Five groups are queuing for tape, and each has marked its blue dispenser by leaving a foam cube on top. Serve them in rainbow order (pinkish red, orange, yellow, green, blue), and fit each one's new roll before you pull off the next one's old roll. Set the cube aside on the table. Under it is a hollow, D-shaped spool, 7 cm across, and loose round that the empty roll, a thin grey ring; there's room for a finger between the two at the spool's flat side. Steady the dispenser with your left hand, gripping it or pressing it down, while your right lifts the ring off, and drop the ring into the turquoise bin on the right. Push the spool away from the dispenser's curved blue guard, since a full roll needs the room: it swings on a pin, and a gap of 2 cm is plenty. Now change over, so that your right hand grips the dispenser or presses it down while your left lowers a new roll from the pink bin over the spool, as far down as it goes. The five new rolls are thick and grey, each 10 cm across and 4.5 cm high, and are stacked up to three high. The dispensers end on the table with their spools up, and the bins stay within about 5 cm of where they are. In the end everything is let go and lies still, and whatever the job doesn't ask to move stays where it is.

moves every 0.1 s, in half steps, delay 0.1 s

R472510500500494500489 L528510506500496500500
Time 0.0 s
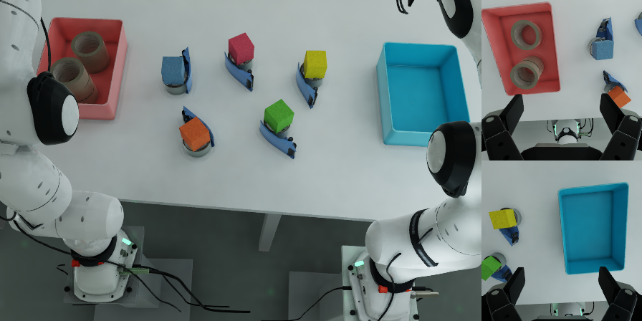C567 R611703437499600503599501487088e603657318 L406697448500600497599499488088e401660336

R444520502500490500489 L555520510500492500500
R442522502500488500490 L559522512500490500500
R430534503500486500489 L573532517502488500500
R428542503500486500489 L580540521502486500500
R422550501500486500489 L588546520504484500500
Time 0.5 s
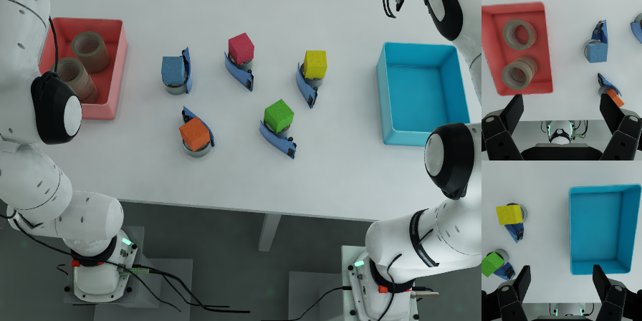C567 R603706437499600502600501493071e602657319 L414701449500600496600499492088e403661338

R438540500502488500500 L569536515502488500500
R438542500502488500488 L569538515502488500500
R436544500502488500489 L569540515504486500500
R426550499502486500490 L579546519504484500500
R440540498502488500500 L565538514504488500500
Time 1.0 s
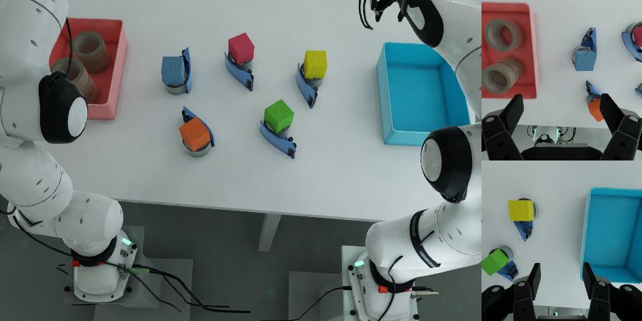C567 R590714438499600501600501502054e600657318 L427708452500600496600500500088e405661340

R440544498502488500489 L567542514502488500500
R438546500502488500489 L569544515504486500500
R428554501502486500490 L577550519504484500500
R442544502500488498500 L565540514502488500500
R440548502500488498489 L567542514502488500500
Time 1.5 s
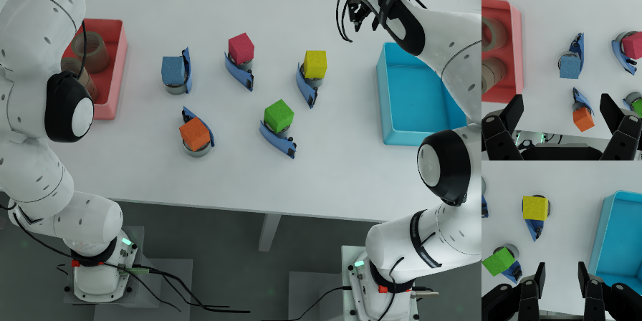C567 R578722437499600501599501511043e599657319 L439716454501600497600499508088e407662342

R438550506500486498489 L567544518504486500500
R430556507502484498490 L575550519504484502500
R444546506502488498500 L561540514504488502500
R444548506502486498489 L563544516502488502500
R442550506502486498489 L565546518504486502500
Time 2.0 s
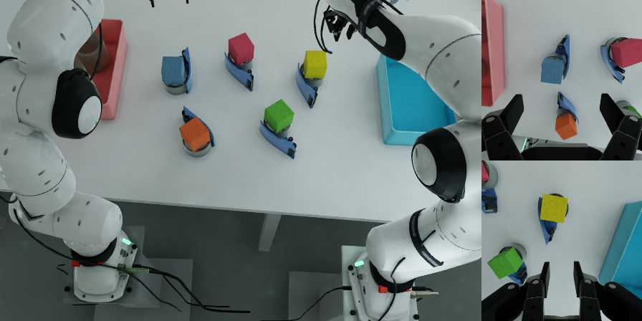C567 R566731437499600500598501520032e597658322 L452725456502600497599499515088e410664346

R434556506502484498489 L574550521504484504500
R448546505502486496500 L559540518504488504500
R446548506502486496500 L561542520504488504500
R444550508502484496500 L564544524504486504500
R436556508504482496500 L570548527506484504500
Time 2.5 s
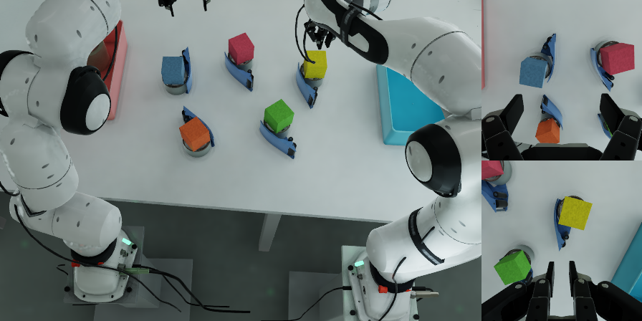C567 R554740437498600499596502527021e595659325 L463734458502600496597499523088e413667351

R448546507504486496500 L558536524506488504500
R446550508504484496500 L562540526504488504500
R445550510502484496500 L566542528504488504500
R436556508502482496500 L574548529506486504500
R449546509502486496500 L562538528506488502500
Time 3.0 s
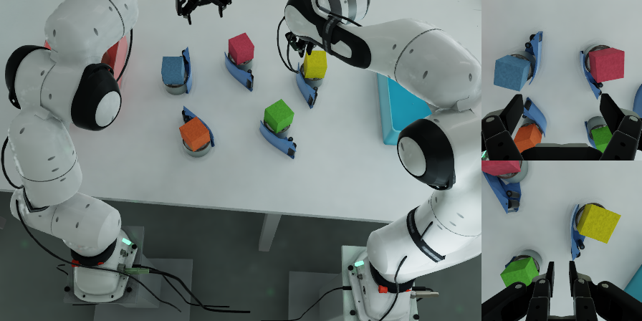C567 R543749437499600499593501536021e592661330 L474743459501600497595500531088e417670356

R451542513504486498500 L564544528504488502500
R453536515504486498500 L564546528504486502500
R449536515504486498500 L570552529506484504500
R459526515502488498500 L560540526506488504500
R473516516502492498500 L562546526506488504500
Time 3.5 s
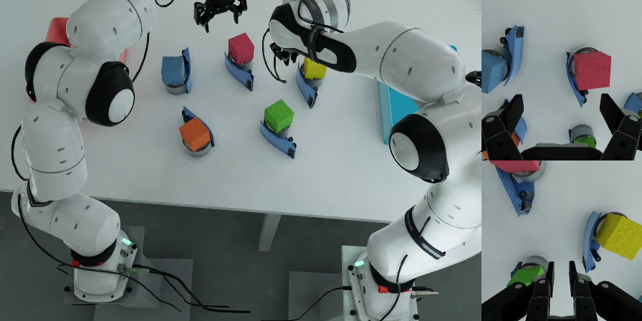C567 R533757437499600499590501543021e589663334 L485753462501600497592500538088e422675361

R487504519504494498500 L558546526506488502500
R495498520504496498500 L556546528506488502500
R495496518504496498500 L552542527504488502500
R497496516504496498500 L540530523504492502500
R495498512 L530526522506494502500
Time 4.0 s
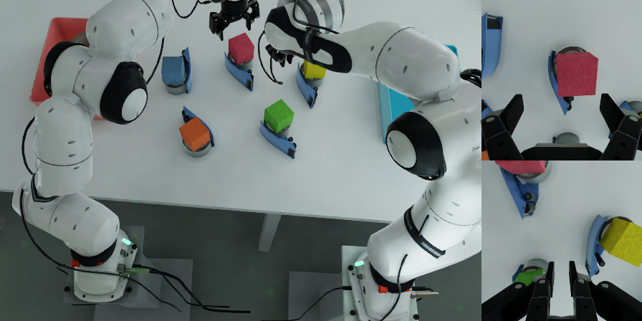C567 R532759437499600499590501544021e589664336 L494762463501600497590500544088e427681366

R495502508 L521522521506494504500
R496502504 L515520517506494504500
L515518515506496504500
L515518515506496502500
L513518515506496502500
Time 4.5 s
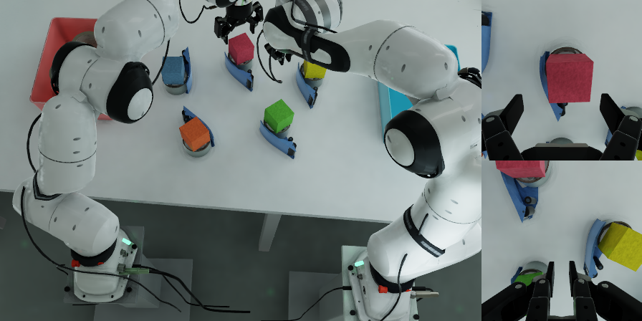C567 R531759439500600500589500546021e588665337 L497767464501600497589500546088e429684368

L511518515506496502500
L511516513506496504500
L509512511506496504500
L509506511506498504500
L507502512506498502500
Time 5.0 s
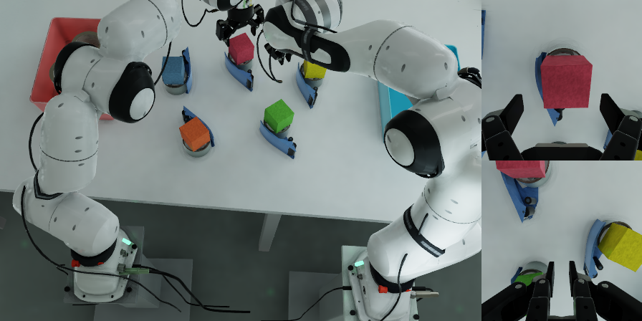C567 R531759439500600500589500546021e588665337 L498770465501600498588500547088e430685369

L505498512506498502500
L505498512504498504500
L505498510
L505500510
L504500506
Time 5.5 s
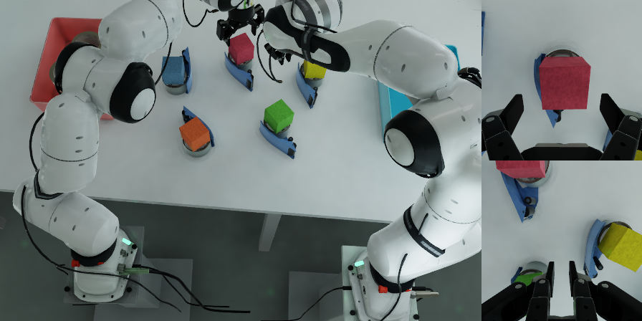C567 R531759439500600500589500546021e588665337 L498770466501600499588500548088e430685369

L502500504
hold
hold
hold
hold
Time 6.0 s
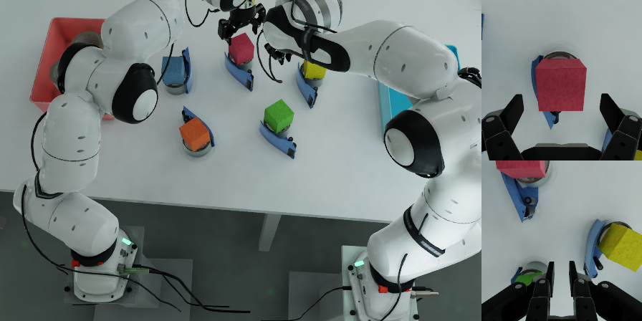C567 R531759439500600500589500546021e588665337 L499770466500600500588500548088e431686369

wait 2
L498522498
L498546496
L498566496
L500580498
L500560500
L498534498
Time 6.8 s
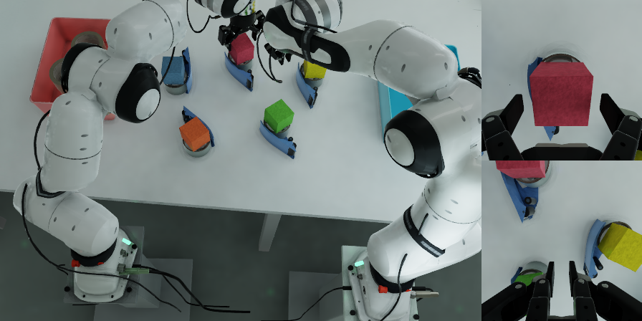C567 R531759439500600500589500546021e588665337 L499778466499600498588502548088e432688371

L498510498504500498460
L498498498504500498460
L496496496504500498460
L496498494504500498460
L493498492502500498460
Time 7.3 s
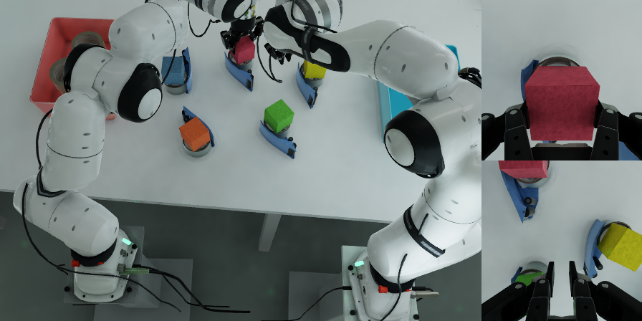C567 R531758439500600500589500546021e588665337 L499782467500600499588501548061e432689372

L493498492502500500460
L493498492500500500460
L493498492
L496498494
hold
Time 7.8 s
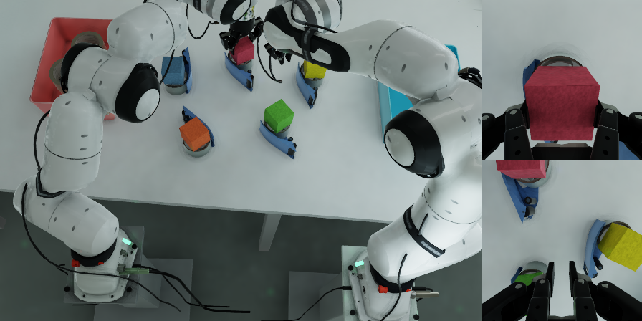C567 R531759439500600500589500546021e588665337 L499782466500600500588500548061e431688371

hold
L502468504
L502438504
L502438504
L491428483
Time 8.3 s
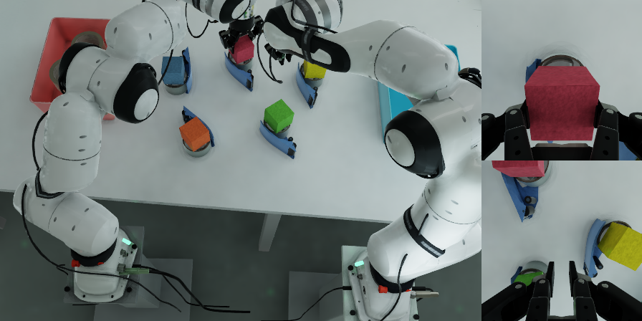C567 R531759439500600500589500546021e588665337 L498778466500600501588499548061e431686369

L484428463
L477430449
L467454428
L460478410
L455498399494500498490
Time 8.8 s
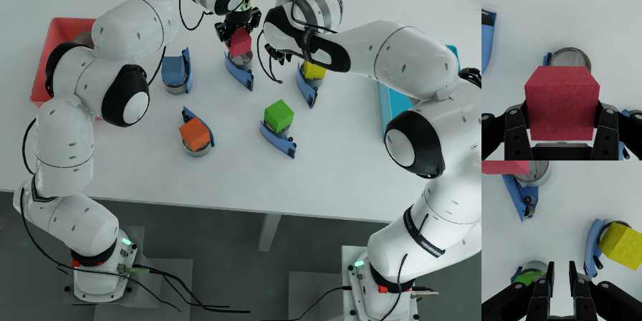C567 R531759439500600500589500546021e588665337 L495767461499600502588500547061e427679363

L466506418496500496490
L471518420496498494490
L473526420496498494490
L474536416495498492490
L483528431495498492490
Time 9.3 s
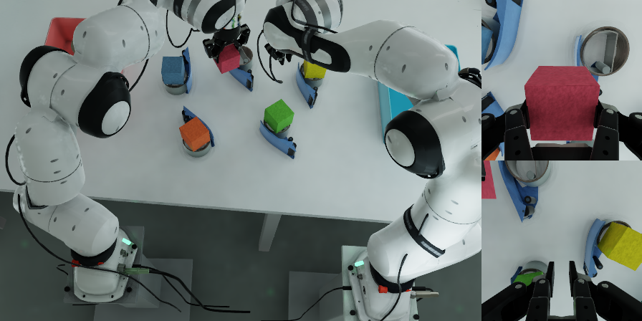C567 R531759439500600500589500546021e588665337 L487770447497600501588502547061e422670353

L486534435497498492490
L486542439497498492490
L486554437497498492490
L493542450497498492490
L499550462497498492490
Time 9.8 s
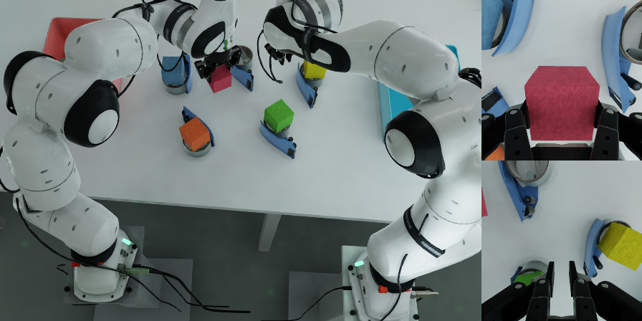C567 R531759439500600500589500546021e588665337 L481780436497600501588502547061e419666347

L506558474497498492490
L511562483498498494490
L516564493496498494490
L520544503496500494490
L523528511498500494490
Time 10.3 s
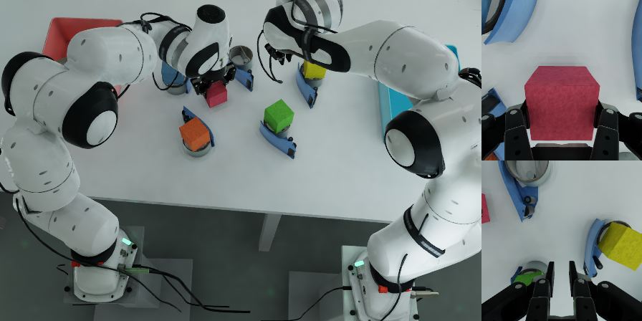C567 R531759439500600500589500546021e588665337 L478791430498600501588501547061e418666346

L525514514498500494521
L525506512498500496521
L525504512498500496521
L525504512498500496514
L523504513
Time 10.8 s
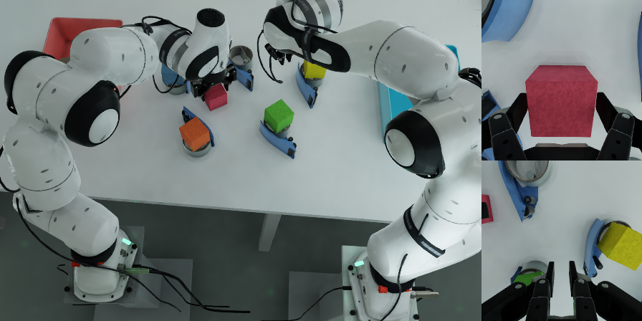C567 R531759439500600500589500546021e588665337 L478793430498600501588501547081e419666348

L519504513
L513504509
L508504505
hold
hold
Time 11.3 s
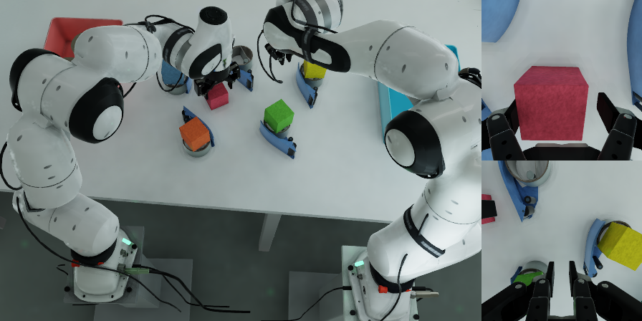C567 R531759439500600500589500546021e588665337 L481794432500600500588500548082e420668350

L498496494
L496494494
L496466494
L496438494
R482506525 L494420494498498498500
R465510548 L491410493500496496500
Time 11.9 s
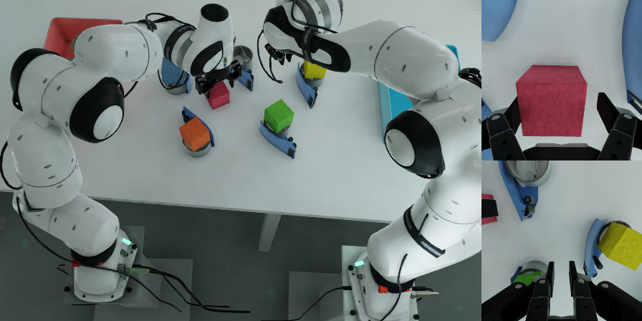C567 R531759439500600500589500546021e588665337 L482791433500600499587500549082e420668349

R460510555 L489426491
R447522574 L489444489500490494500
R437534584 L491460489497484490500
R432540591 L493468490495478488500
R443536578498502494500 L489476491495480490500
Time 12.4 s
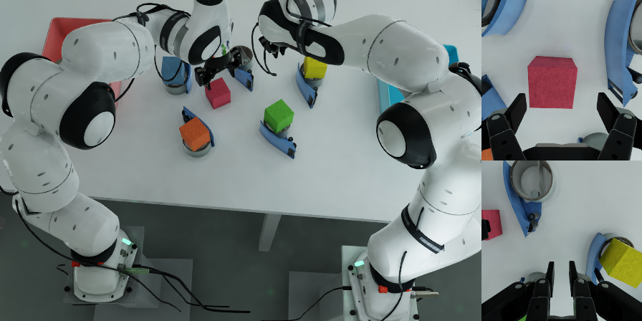C567 R526760446498600501589501546021e586670344 L483780433506600499584496554082e417665345

R443540578498502494500 L491476493497478490500
R445544580498504494500 L496474494497474488500
R442546586500504494500 L500472494497470488500
R453540573500504494500 L496474494499476490500
R453552571500504494500 L498476498499474490500
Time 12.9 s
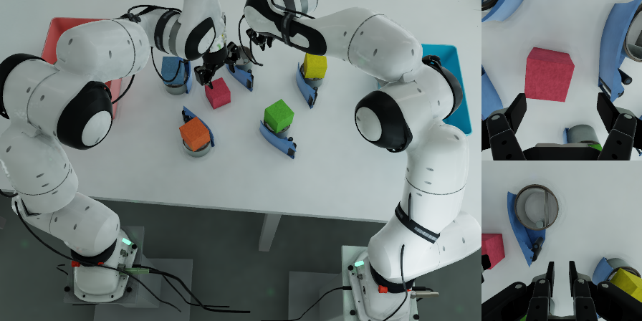C567 R517766458498600500588502547021e580681356 L485777434515599496576492565082e416665345

R454562569500504494500 L500476500499472488500
R453572573500504494500 L504476502499468486500
R460560561502504494500 L500480500501474490500
R469572548502504494500 L502480504499468486500
R478580536502504494500 L508478505499462482500
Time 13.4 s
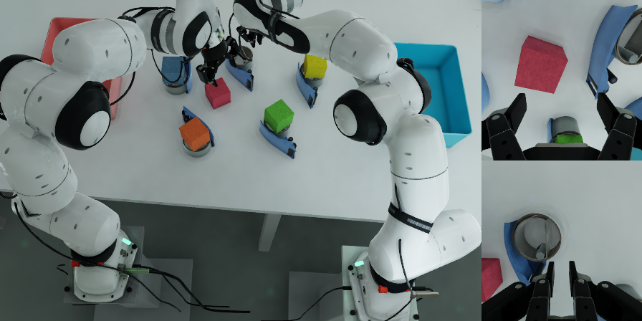C567 R510776467498600499588502547021e574696365 L487775435524597495565488575082e415664344

R487562523502504494500 L511476507497456478487
R489540519502504494500 L511478507497452478487
R491518517504504496500 L511480507497450478474
R491506515506504496500 L512480505497450478486
R491504513504504494500 L512482505495450478473
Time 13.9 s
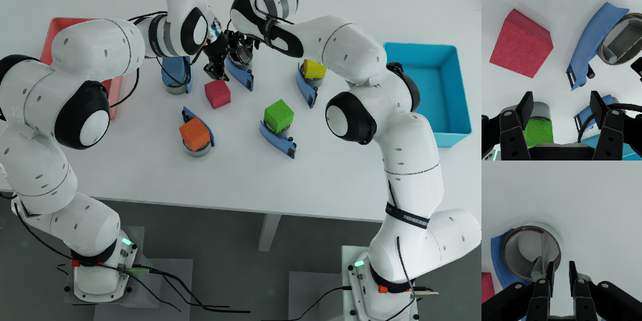C567 R509784470498600498588503547021e571703368 L493771439539592499541483590062e415664344

R493506511504504494500 L514484503494450476485
R493508509504504496500 L516486503494450476473
R495508508 L514490503495450478486
R498504506 L514494505495450478474
R502500506 L514496505493450478486
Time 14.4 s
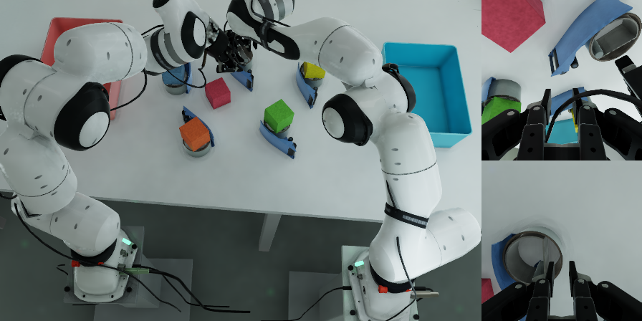C567 R508785471500600500589500546021e570705369 L499769442554584508510484598027e415664344

R502498502 L516500507493450478473
R502496498 L516504507493450478485
R502496496 L517514509493450478487
R502498496 L517522509493450478500
R502498496 L513534509493452480500
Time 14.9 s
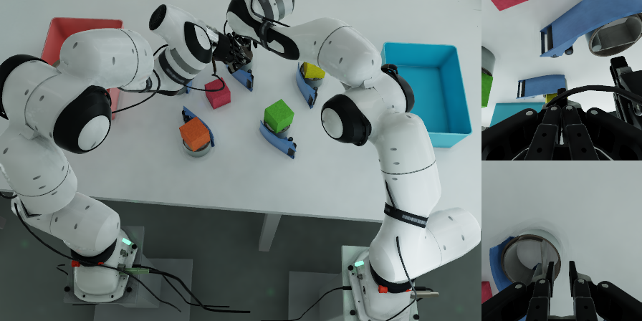C567 R508785472500600501589500545021e570706369 L505768445564574522477492597000e416664343

R502498496 L509540509495456482500
R502498496 L502536506497470490500
R502498496 L499532508500480496500
R502498496 L497524510500488500500
L495524510502490502500
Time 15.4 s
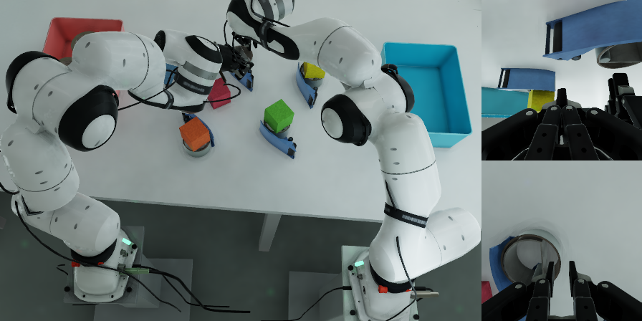C567 R508785472500600501589500545021e570706369 L507773445567567533456501590000e419666346

L497524510502492504500
L497526508502492504500
L496526506502492504500
L496520506504494504500
L496514506504496506500
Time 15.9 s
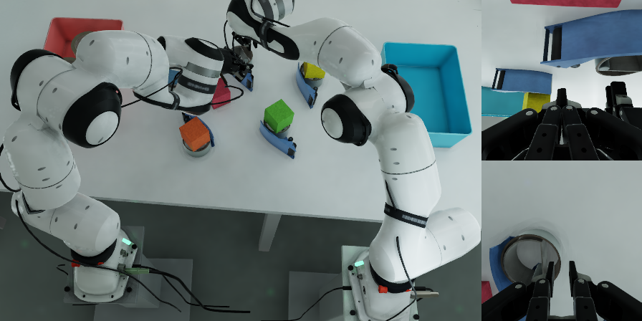C567 R508785472500600501589500545021e570706369 L507776446567566535452503588000e420667348

L496510504504498506500
L496508504502498506500
L496508502503498508500
L496508502503498508500
L496508502502498506500
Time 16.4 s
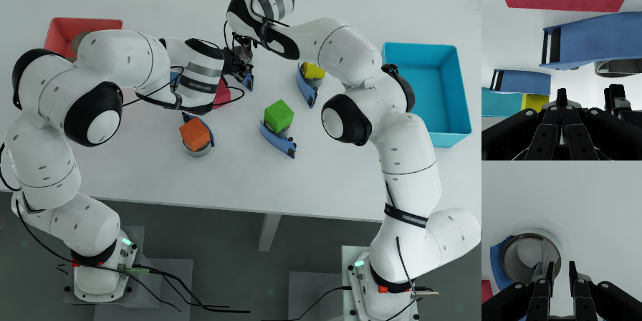C567 R508785471500600500589500545021e570705369 L507777446566566536451502587000e420667349

L498506502
L496504504
L496502504
L496500504
hold
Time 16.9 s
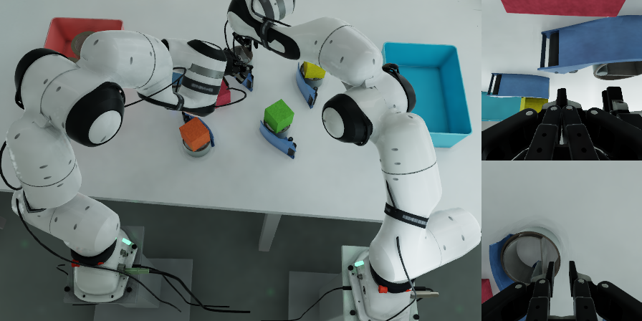C567 R508785471500600500589500545021e570705369 L507778447565567537451500587000e421668349

hold
hold
hold
R496508502 L500514498
R496514502 L500530496
R496526502 L500536496
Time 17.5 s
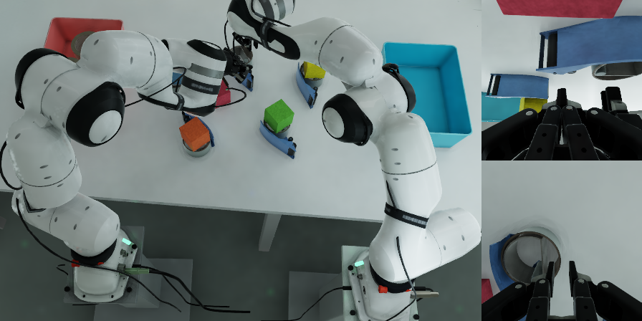C567 R508785471500600500589500545021e570705369 L506779447565567537450500587000e421668349

R496534504 L502536500
R496540504 L502530502
R496542506 L504524504
R497544508 L502514504
R497546510 L500514500
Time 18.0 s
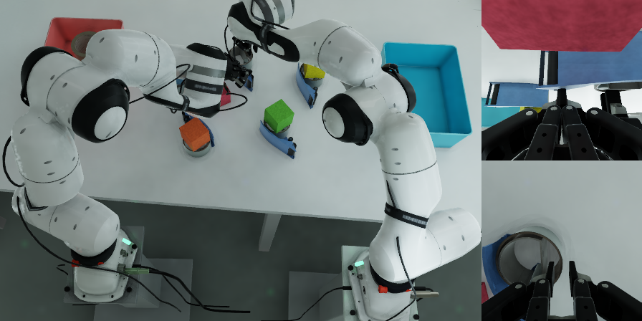C567 R508789470500600499589500546021e570705369 L506784446565567537451499587000e422669352

R497536512 L500514500
R497526512 L500514500
R497518512502500500479 L500514500
R497512512502500500479 L500514500
R497512512502500500481 L500514500
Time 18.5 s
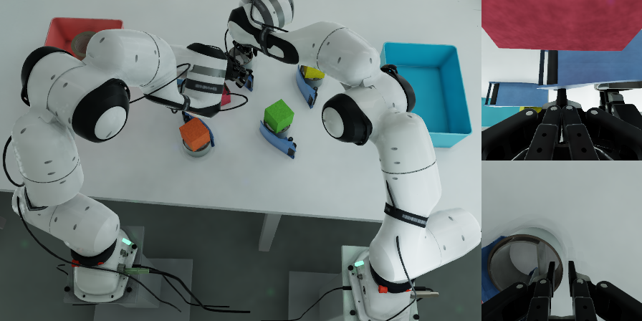C567 R508793470500600499589500546012e570706369 L507784446565566537450499587000e422670352

R497512512502500500495 L498514498
R497512510 L498514498
R499512510 L498514498
R499512510 L498514498
R499512508 L498514498
R498510506 L498514498
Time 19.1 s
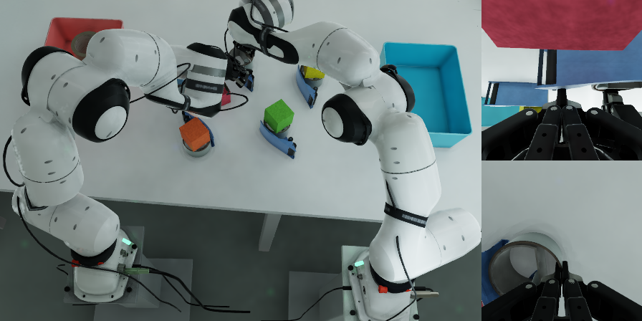C567 R508793470500600500589501546004e570707369 L507784447565566538450499587000e422670352

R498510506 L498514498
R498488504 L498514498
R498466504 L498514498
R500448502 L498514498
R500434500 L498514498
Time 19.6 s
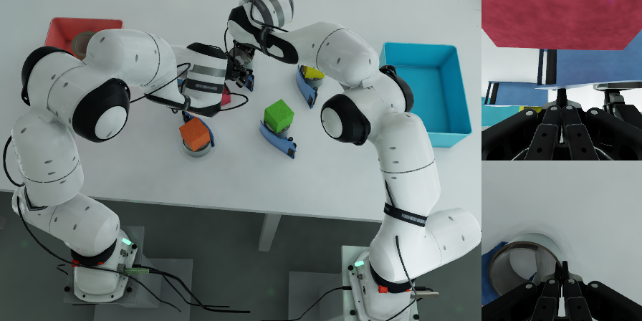C567 R508793471499600500589501545004e570708370 L507784447565566538450499587000e422670352

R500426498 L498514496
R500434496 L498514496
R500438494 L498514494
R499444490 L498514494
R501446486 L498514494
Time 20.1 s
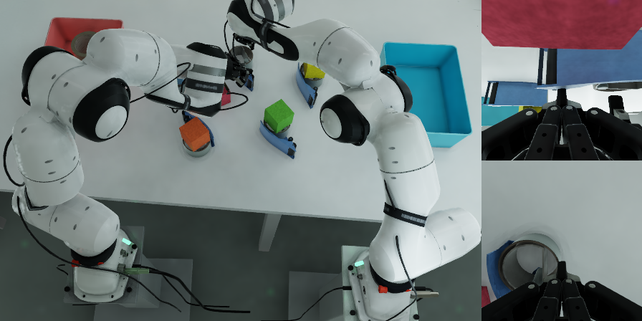C567 R508787473499600501589500545000e569708370 L507784447565566538450500587000e422670352

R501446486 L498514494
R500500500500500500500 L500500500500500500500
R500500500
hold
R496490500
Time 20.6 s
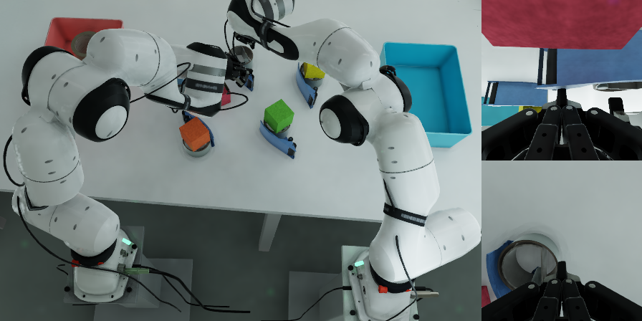C567 R508787473500600500590500544000e569709370 L507784447565566538450500587000e423670352

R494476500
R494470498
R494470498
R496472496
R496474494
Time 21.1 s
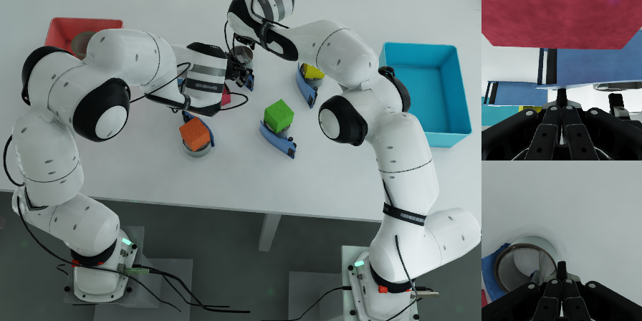C567 R508788474500600501590500544000e569710370 L507784447565566538450500587000e423670352

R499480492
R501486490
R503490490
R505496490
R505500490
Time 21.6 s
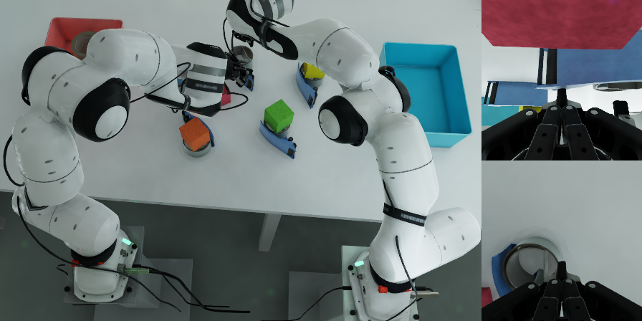C567 R507785474499600502590500545000e569709370 L507784447565566538450500587000e423670352

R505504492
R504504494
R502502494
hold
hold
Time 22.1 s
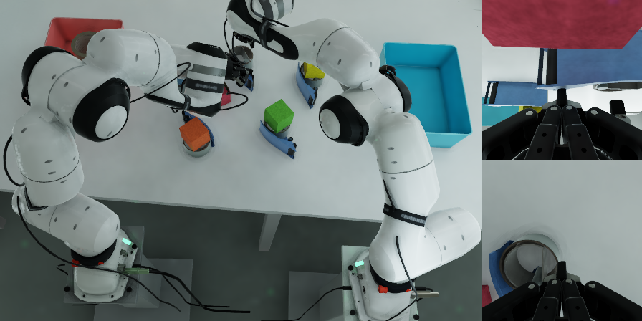C567 R508785473500600501589499545000e569708370 L507784447565566538450500587000e423670352

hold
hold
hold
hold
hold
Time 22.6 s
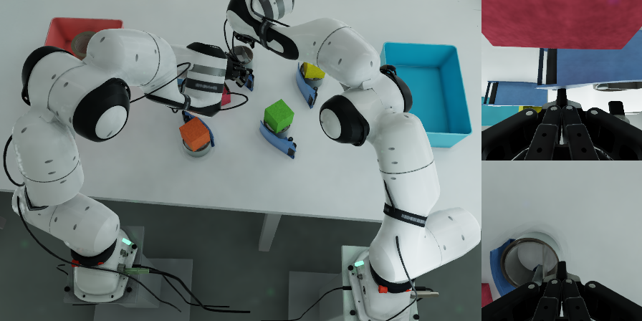C567 R508785473500600501589500545000e569707369 L507784447565566538450500587000e422670352

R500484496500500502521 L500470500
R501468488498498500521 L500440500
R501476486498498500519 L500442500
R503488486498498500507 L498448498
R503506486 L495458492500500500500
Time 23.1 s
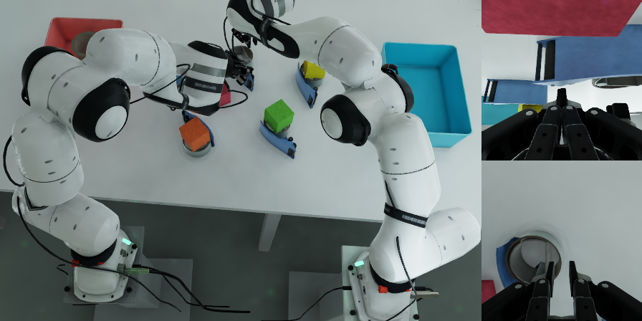C567 R508782472499600501589500545021e569706369 L507782448565566537451500587000e422670352

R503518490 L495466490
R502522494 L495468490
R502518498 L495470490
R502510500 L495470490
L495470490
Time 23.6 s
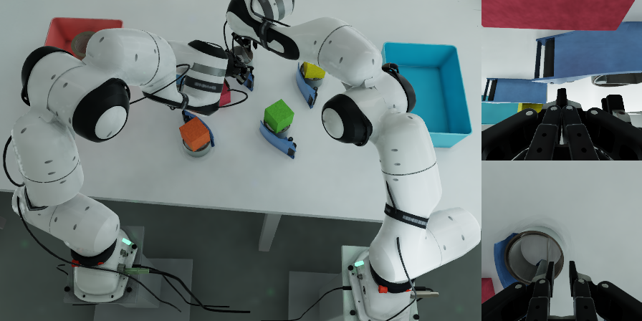C567 R508785470500600500589500545021e570705368 L507782448565566537451500587000e422670352

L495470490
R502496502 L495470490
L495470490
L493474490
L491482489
